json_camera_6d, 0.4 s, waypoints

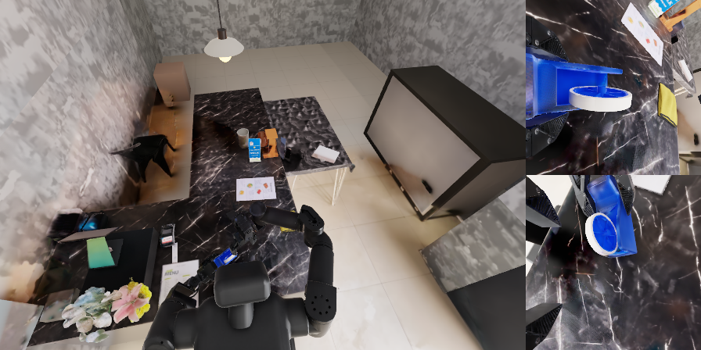R -101 393 1183, -4 70 71, 82 -39 43, 95. L -233 487 1268, 43 -12 89, 63 75 -20, 69. Camera 1397, -1 -63 -78
{"right": {"position": [-0.101, 0.393, 1.183], "rotation": [-0.575, -0.596, 0.560, 0.817, -0.388, 0.426], "gripper": 0.095}, "left": {"position": [-0.233, 0.487, 1.268], "rotation": [0.646, -0.649, -0.402, 0.628, 0.751, -0.202], "gripper": 0.069}}

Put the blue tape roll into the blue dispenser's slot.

{"right": {"position": [-0.101, 0.392, 1.183], "rotation": [-0.576, -0.597, 0.558, 0.817, -0.389, 0.426], "gripper": 0.095}, "left": {"position": [-0.344, 0.451, 1.264], "rotation": [0.433, -0.842, -0.323, 0.878, 0.475, -0.062], "gripper": 0.028}}
